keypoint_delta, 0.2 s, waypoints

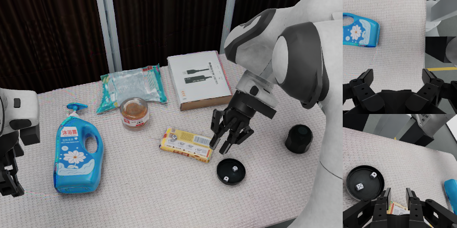R 132 867 581, -50 62 -61, -81 -58 8, 28. L -300 653 374, 2 100 -3, 25 -3 -97, 85. Camera 949, 0 78 62, 100 0 0

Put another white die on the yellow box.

R517506492519481471503504498
